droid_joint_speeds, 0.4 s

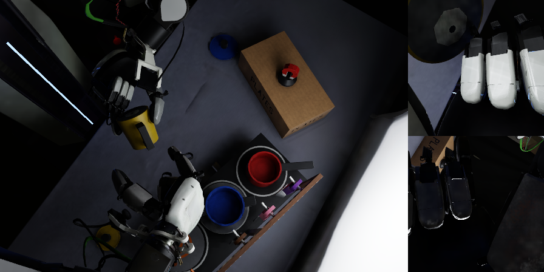R joints -11 -85 110 71 -73 -88, 381 -41 211, -87 47 15, -39 -84 38, 91, tips 39 129 71, 43 9 79, 22 74 7, 36 73 -8, 46 74 -26. L joints 38 -44 38 93 -44 109, 303 16 188, 68 -39 -63, -66 -69 -28, 65, tips 46 -113 68, 46 -22 72, 24 -71 8, 36 -69 -6, 50 -67 -21. Camera 542 -80 833, -16 23 -96, 82 58 0

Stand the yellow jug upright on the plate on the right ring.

[0.00, 0.01, -0.02, 0.00, 0.01, 0.00, 0.00, 0.000, 0.000, 0.000, 0.000, 0.000, 0.000, 0.000, 0.000, 0.000, 0.000, 0.000, 0.000, 0.000, 0.000, 0.000, -0.08, -0.09, 0.09, -0.01, 0.01, 0.34, 0.79, 0.000, 0.000, 0.000, 0.000, 0.000, 0.000, 0.000, 0.000, 0.000, 0.000, 0.000, 0.000, 0.000, 0.000, 0.000]
